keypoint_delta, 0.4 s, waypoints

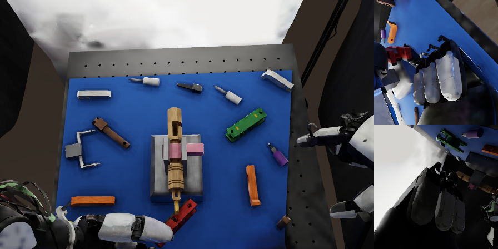R 224 604 219, -87 43 -23, 36 25 -90, 97, tips 41 137 67, 44 10 77, 27 75 4, 40 74 -11, 54 71 -26. L -31 601 117, 85 -3 52, 1 100 4, 26, tips 30 -99 71, 28 -49 74, 13 -73 13, 26 -76 -3, 41 -77 -15. Camera 684, 0 89 46, 100 0 0

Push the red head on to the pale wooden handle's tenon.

R500500500 L491501484505492486508543490i500501500
